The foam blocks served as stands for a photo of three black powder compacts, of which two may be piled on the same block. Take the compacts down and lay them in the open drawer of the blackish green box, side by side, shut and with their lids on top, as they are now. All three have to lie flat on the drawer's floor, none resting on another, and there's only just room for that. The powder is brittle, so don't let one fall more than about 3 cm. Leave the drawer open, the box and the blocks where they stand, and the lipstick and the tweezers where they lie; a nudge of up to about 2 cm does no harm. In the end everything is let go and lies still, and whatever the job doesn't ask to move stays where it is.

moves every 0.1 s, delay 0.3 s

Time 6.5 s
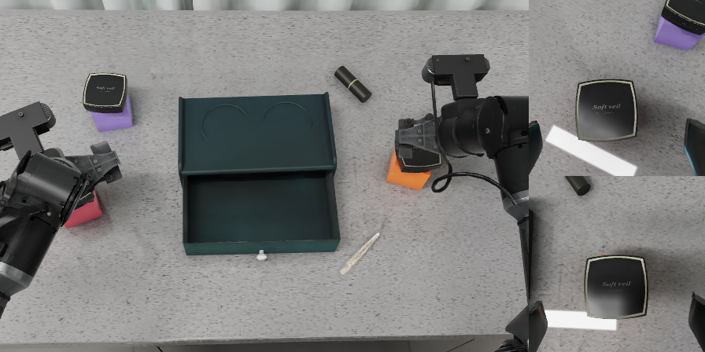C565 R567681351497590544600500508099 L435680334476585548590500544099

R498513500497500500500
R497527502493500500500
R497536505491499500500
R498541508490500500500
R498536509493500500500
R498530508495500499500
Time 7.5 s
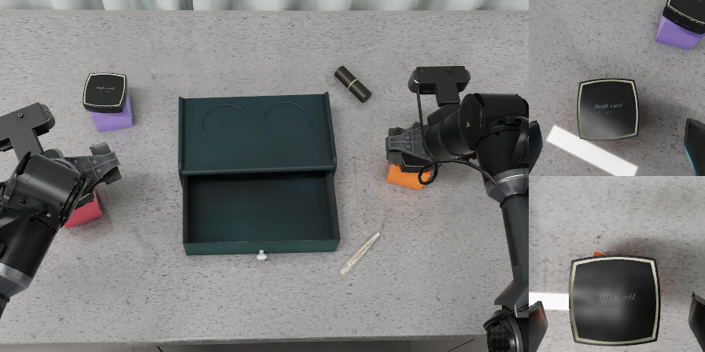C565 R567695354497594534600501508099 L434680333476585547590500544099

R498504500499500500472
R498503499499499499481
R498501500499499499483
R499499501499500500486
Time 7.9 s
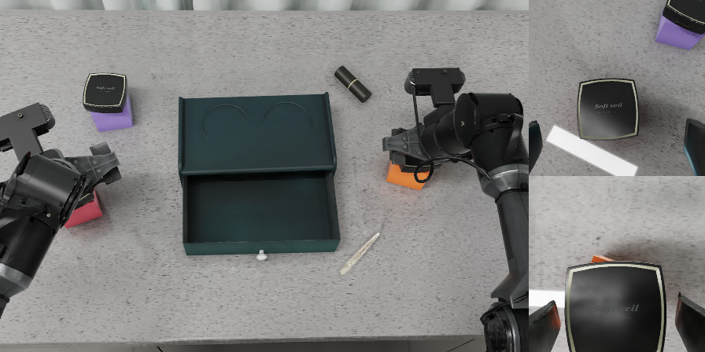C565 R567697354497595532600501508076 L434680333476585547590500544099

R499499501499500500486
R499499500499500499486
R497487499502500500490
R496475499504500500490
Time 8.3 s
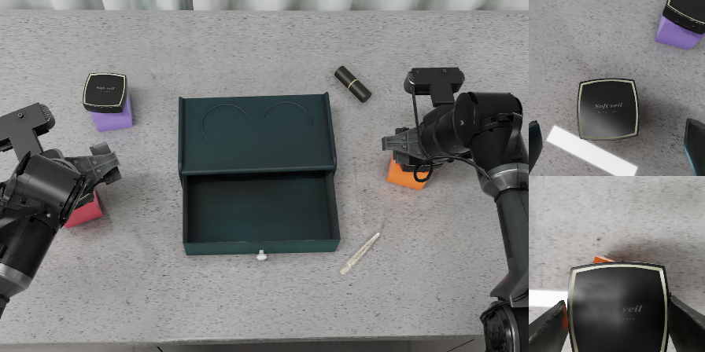C565 R567697355497595532600501508068 L434680333476585547590500544099

R484465495507500500490
R471458490509500501490
R451471481506500501490
R439485475503500501490
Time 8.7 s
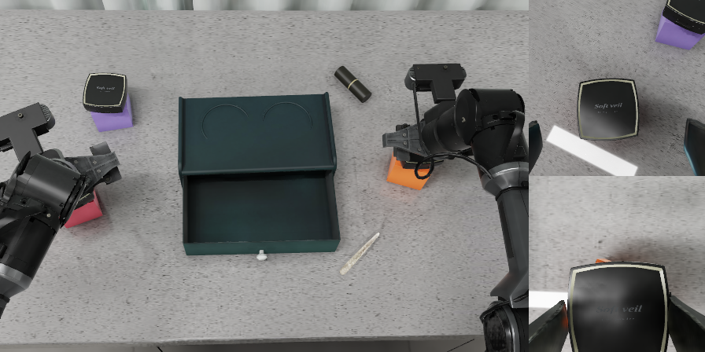C565 R566694355496594534600501508068 L434680333476585547590500544099

R433497471501501501490
R432503469500501501490
R438506472
R443509476500502500490
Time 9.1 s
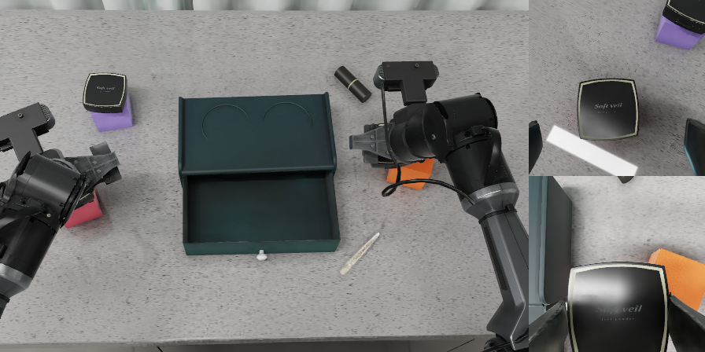C565 R549685349494592540600503509068 L434680333476585547590500544099

R454510482
R463510487
R475509493501502497490
R483507496501501497490
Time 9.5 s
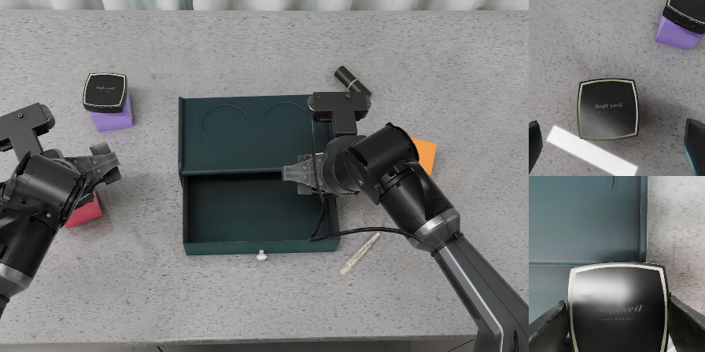C565 R526687338491592538599505510068 L434680333476585547590500544099

R492503501502501497490
R499500503502501497490
R502498505503501497490
R504498505503500497490
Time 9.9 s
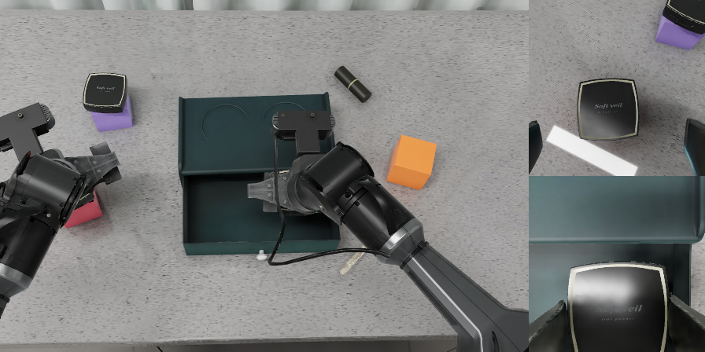C565 R517690333492593537600506508068 L434680333476585547590500544099

R503498504502500497490
R503499504502500497490
R503499504502500497490
R504499504502500497490
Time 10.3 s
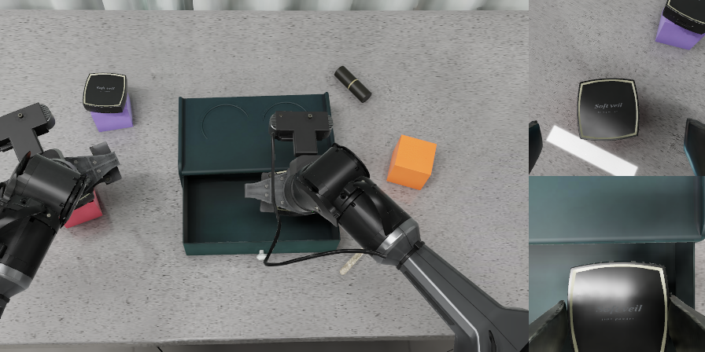C565 R516690333492593537600506507068 L434680333476585547590500544099

R504499504502500497490
R504499504502500497490
R504499504502500497490
R503499504502500497490
R503499503502500497490
R502499502
R501499501
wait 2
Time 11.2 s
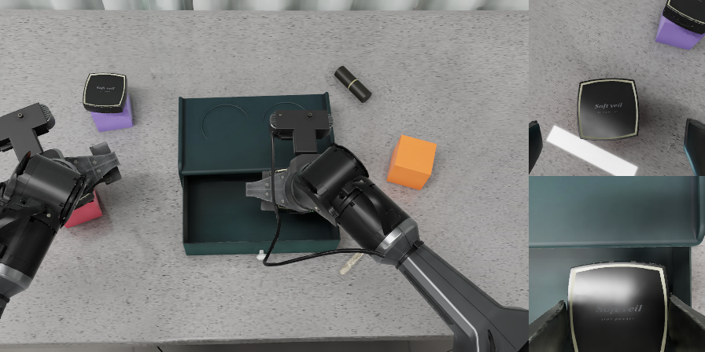C565 R517690334494592538600504507068 L434680333476585547590500544099

R502500501
R502500501
hold
hold
R501511501497500499490
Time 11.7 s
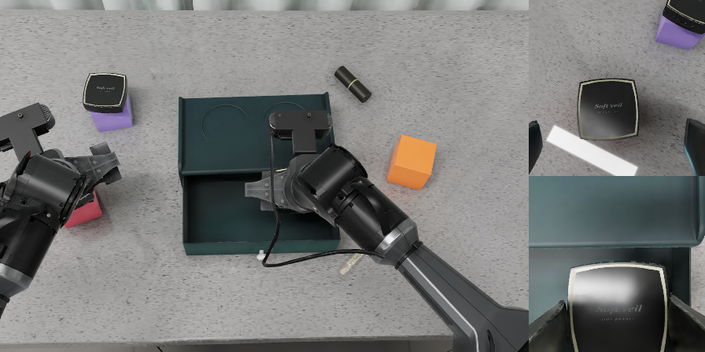C565 R517690334494592539600504507068 L434680333476585547590500544099

R501523501494501498490
R501533501491501497490
R501539501489501498490
R502537500490501498490
R501533499492501499490
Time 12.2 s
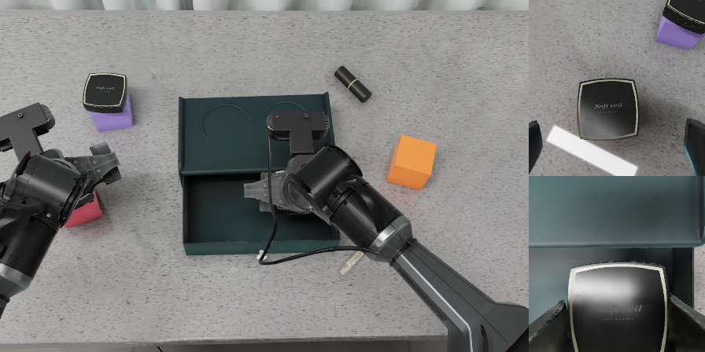C565 R517694334496593536600501507068 L434680333476585547590500544099

R501526498495500500490
R501522497496500500490
R501516497497500500490
R502512497
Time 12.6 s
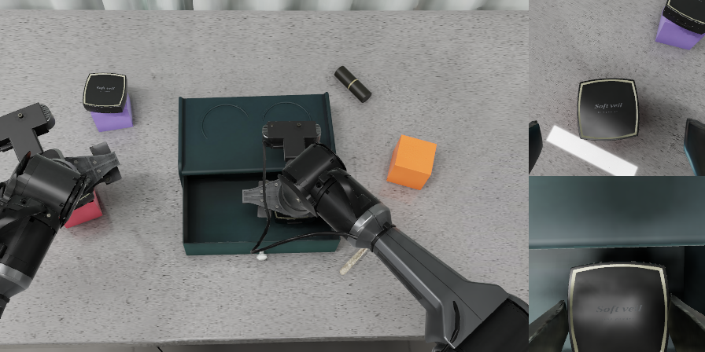C565 R517705335500596527600498506068 L434680333476585547590500544099

R502508497498501501514
R502506497498501501506
R502504497
R502504496
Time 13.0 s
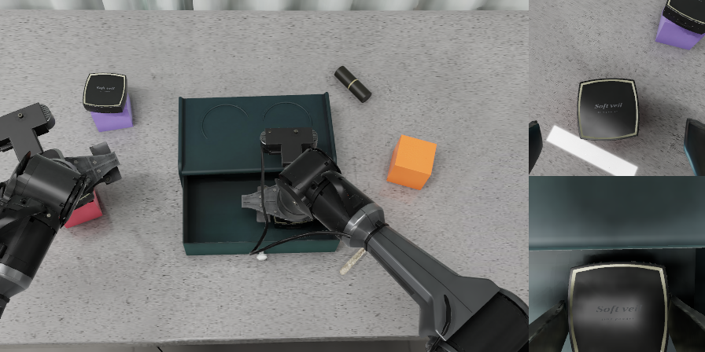C565 R517709335501597526600498506069 L434680333476585547590500544099

R502504496
R502504496
R502504496
R502504496
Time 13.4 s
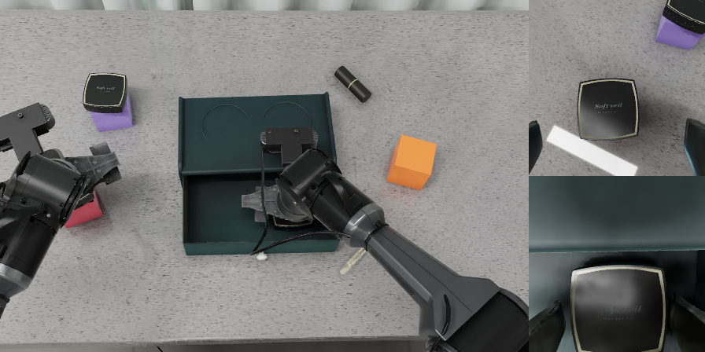C565 R517709335500597526600498506074 L434680333476585547590500544099

R502504496
R502504496
R502503497
R501501498
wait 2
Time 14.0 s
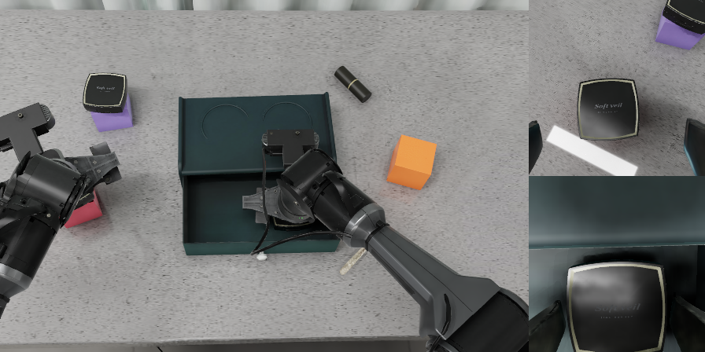C565 R517710334500597525600499505074 L434680333476585547590500544099

R500486500
R499472501501499501500
R499454502507498503500
R499442502512498505500
R518441501515501505500
